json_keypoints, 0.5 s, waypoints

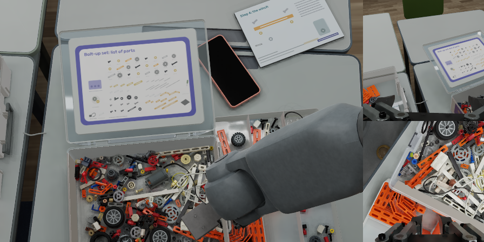R 317 -21 110, 10 -4 -99, 86 50 7, 23. L 304 438 322, 76 -31 -57, -39 -92 -1, 101. Camera 117 82 1223, 32 -2 -95, -6 -100 0
{"right": {"points": [305.4, -16.2, 229.7, 298.6, -31.5, 108.9, 336.0, -9.7, 111.9]}, "left": {"points": [212.5, 474.8, 391.0, 280.2, 381.7, 321.7, 326.9, 493.3, 322.9]}}

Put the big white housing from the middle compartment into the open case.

{"right": {"points": [325.0, -88.1, 190.8, 335.0, -135.1, 78.7, 355.6, -96.6, 73.0]}}
